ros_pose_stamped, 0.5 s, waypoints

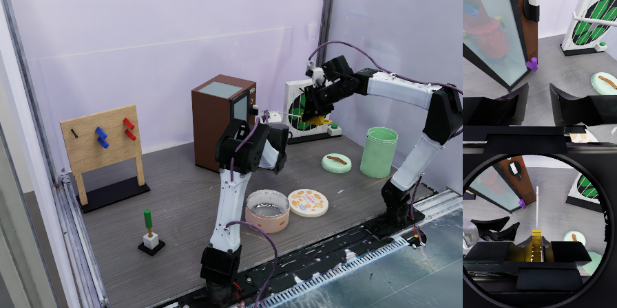R 345 -202 243, 76 21 -61, 16 -98 -13, 19. L 389 -67 139, 92 -35 -18, -35 -94 2, 45. Camera -624 606 853, 75 -40 -52, -47 -88 0
right_pose: {position: {x: 0.3452, y: -0.2016, z: 0.2434}, orientation: {x: -0.898, y: -0.044, z: -0.428, w: 0.096}}
right_gripper: {position: 0.0191}
left_pose: {position: {x: 0.3894, y: -0.0667, z: 0.1388}, orientation: {x: 0.757, y: -0.131, z: 0.628, w: 0.123}}
left_gripper: {position: 0.0453}

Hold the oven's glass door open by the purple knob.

right_pose: {position: {x: 0.3611, y: -0.2292, z: 0.2664}, orientation: {x: -0.845, y: -0.084, z: -0.525, w: 0.051}}
right_gripper: {position: 0.0000}
left_pose: {position: {x: 0.3948, y: -0.0616, z: 0.1297}, orientation: {x: 0.766, y: -0.123, z: 0.621, w: 0.106}}
left_gripper: {position: 0.0461}
